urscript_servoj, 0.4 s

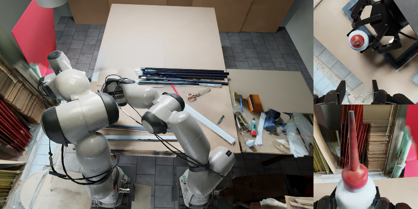R joints 43 54 9 -81 110 153 -137, 509 436 91, 13 88 -45, 99 -14 0, 53. L joints 110 -12 -82 -131 -15 128 82, 455 475 222, 0 -1 -100, -71 -70 0, 45. Camera -136 9 1169, 50 -1 -87, 2 -100 3
servoj([0.7450, 0.9501, 0.1573, -1.4096, 1.9146, 2.6647, -2.3834]) # right
rq_move(104) # right
servoj([1.9143, -0.2019, -1.4264, -2.2909, -0.2658, 2.2425, 1.4378]) # left
rq_move(125) # left

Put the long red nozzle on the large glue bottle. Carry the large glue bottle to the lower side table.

servoj([0.6663, 0.7614, 0.1702, -1.6661, 1.9723, 2.5957, -2.4756]) # right
rq_move(218) # right
servoj([1.6946, -0.3489, -1.1704, -2.3575, -0.3813, 2.1862, 1.5539]) # left
